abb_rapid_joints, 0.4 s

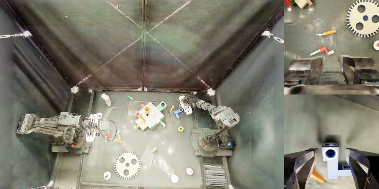R joints -61 4 40 1 46 101, 253 -320 27, -1 0 -100, -95 -32 1, 46. L joints 0 -38 27 0 84 0, 2 254 275, 0 -29 -96, -100 0 0, 24. Camera -223 0 1250, 44 0 -90, 2 -100 1
T_ROB_R: MoveAbsJ [-60.8,3.8,40.5,0.5,45.9,101.0], vmax, fine, tool0;
T_ROB_R: g_MoveTo 45.6;
T_ROB_L: MoveAbsJ [-0.3,-37.9,26.7,-0.2,83.6,-0.4], vmax, fine, tool0;
T_ROB_L: g_MoveTo 24.2;

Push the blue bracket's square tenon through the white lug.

T_ROB_R: MoveAbsJ [-60.7,4.7,40.6,0.8,44.3,100.9], vmax, fine, tool0;
T_ROB_R: g_MoveTo 46.2;
T_ROB_L: g_MoveTo 23.8;
